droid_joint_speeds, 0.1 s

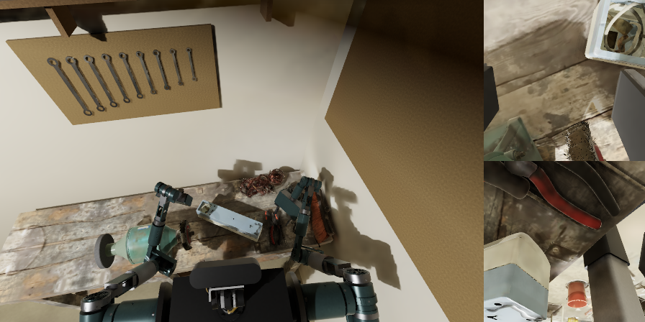R joints -65 99 110 -95 -2 134 40, 434 -282 143, -24 31 -92, -80 -59 1, 80. L joints -120 -102 118 -108 -2 123 -12, 520 246 253, 27 -10 -96, -34 -94 1, 54. Camera -72 -32 1307, 62 -4 -78, -8 -100 -1

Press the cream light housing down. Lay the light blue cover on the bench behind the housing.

[-0.04, 0.22, 0.13, 0.12, 0.17, -0.15, 0.93, 0.00, 0.17, 0.01, 0.26, 0.42, -0.05, -0.66, 0.20, 0.42]
